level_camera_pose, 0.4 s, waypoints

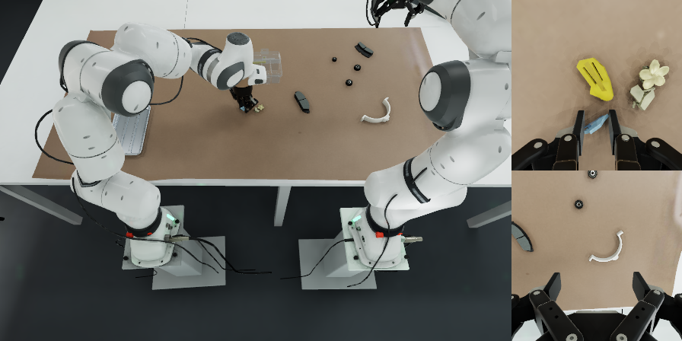R 418 650 819, 6 100 -6, 100 -6 -4, 87. L -64 975 755, 0 100 0, 75 0 -66, 27. Camera 987, -2 90 43, 100 2 0
R605663455506600494600494496087 L484744439500600500575500434027

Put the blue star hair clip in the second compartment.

L484732438500600500574500433000
